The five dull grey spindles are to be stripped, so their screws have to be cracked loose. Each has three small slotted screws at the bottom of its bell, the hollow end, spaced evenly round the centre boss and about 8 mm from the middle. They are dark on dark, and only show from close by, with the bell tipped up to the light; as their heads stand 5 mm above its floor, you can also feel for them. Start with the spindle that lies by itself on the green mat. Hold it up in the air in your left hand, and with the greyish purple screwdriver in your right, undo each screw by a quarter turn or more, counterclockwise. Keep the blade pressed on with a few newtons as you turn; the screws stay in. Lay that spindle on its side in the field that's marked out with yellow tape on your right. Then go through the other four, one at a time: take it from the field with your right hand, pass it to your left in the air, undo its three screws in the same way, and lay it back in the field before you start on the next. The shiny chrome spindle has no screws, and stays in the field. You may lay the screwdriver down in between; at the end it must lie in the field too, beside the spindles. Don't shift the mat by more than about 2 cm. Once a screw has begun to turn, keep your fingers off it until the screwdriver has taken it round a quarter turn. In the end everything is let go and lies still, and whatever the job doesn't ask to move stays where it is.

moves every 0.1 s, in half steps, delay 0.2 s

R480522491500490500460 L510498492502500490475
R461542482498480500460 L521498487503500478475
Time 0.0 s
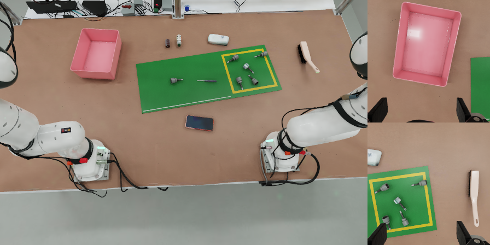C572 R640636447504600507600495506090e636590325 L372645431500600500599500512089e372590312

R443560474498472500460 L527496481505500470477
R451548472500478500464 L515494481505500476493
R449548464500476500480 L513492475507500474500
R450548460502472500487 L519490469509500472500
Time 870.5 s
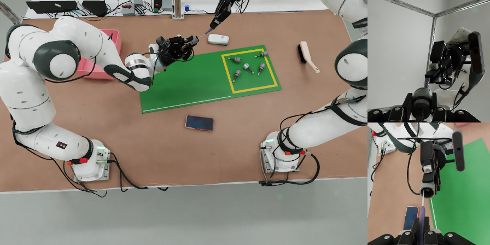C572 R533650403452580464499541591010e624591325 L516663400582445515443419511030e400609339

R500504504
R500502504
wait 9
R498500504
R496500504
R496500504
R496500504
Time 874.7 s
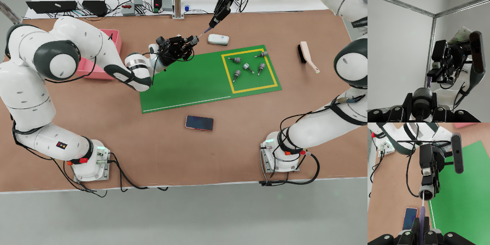C572 R532649404452580464498540591010e624591326 L516663400582445516443419511030e400609339

R508504498
R508504498
R508504498
R508504498
R508504498
R506502498
R506500502
R506500502
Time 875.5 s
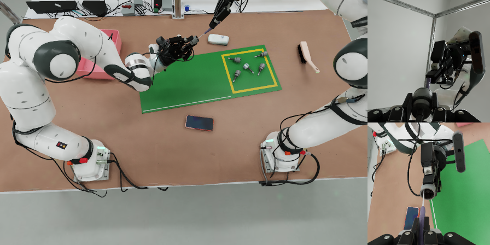C572 R532650404452580463498542591010e623591326 L516663400582445516443419511030e400609339

R506500504
R506500504
R504500502
hold
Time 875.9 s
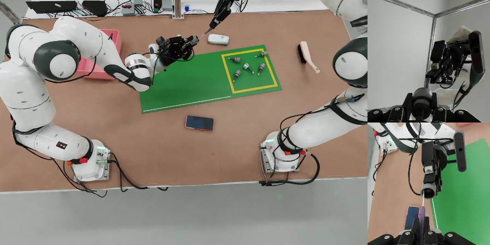C572 R533650404453579462497542591010e623592326 L516663400582445516443419511030e400609339

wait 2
R500502500
R500504500
R498504500
R498506500
R498506500
R498508500
R496508500
R496508500
R496508500
R494506500
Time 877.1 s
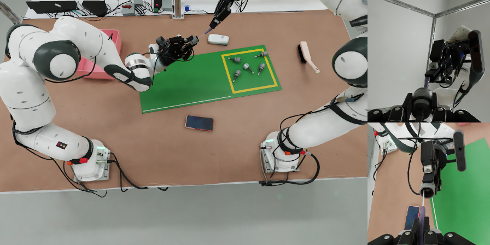C572 R533650404453579461497542591010e623592327 L516663400582445516443419511030e400609339

R494506498
R496504500
R498504500
hold
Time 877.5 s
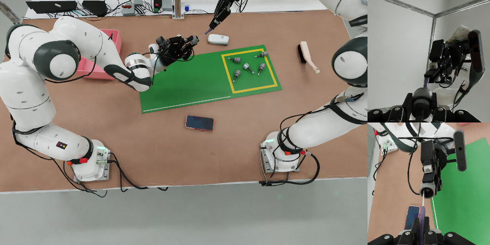C572 R532650404453579461497543590010e623592327 L516663400582445516443419511029e400609339

hold
hold
hold
hold
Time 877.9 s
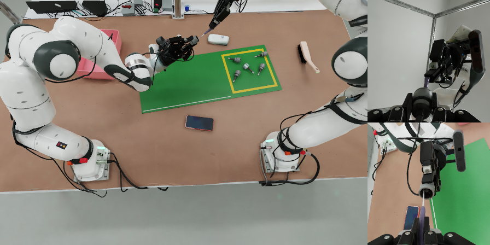C572 R532651404453580462497542591010e623592327 L516663400582445516443419511029e400609339

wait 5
R506496498
R510492498
R514488501
R518482501
R516482499
R514480499
R512484499
R510486498
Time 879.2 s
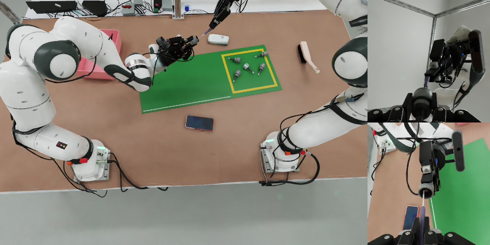C572 R533651404453580462498542591010e623592327 L516663400582445516443419512029e400610339

R508490498
R506490498
R506492496
R506494496496500500491
R504494496
R504496496
R504496496
R504496496
R504496496
R502496496
R502496498
R502496498
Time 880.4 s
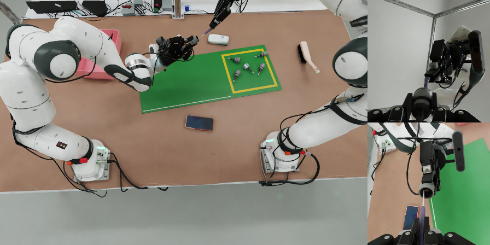C572 R533650404453580462497542591010e623592326 L516663400582445516443419511029e400610339

R502494500
R500494502
R500494502
R498494502
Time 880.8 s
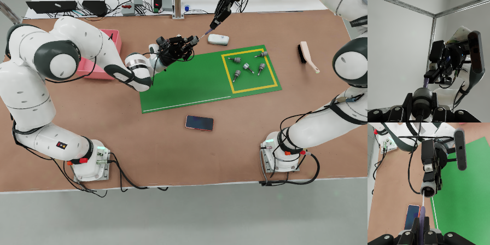C572 R533650404453580461497542591010e623592326 L516663400582445516443419511029e400610339

R498494502
R498494502
R496494502
R496496502
R496498500
hold
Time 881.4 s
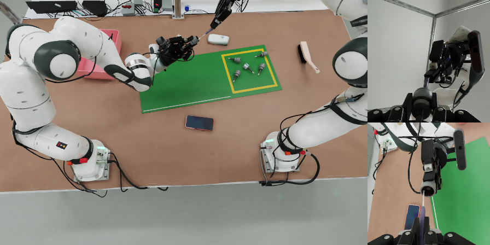C572 R533650404453580462498542591010e623592327 L516663400582445516443419511029e400610339

hold
hold
hold
hold
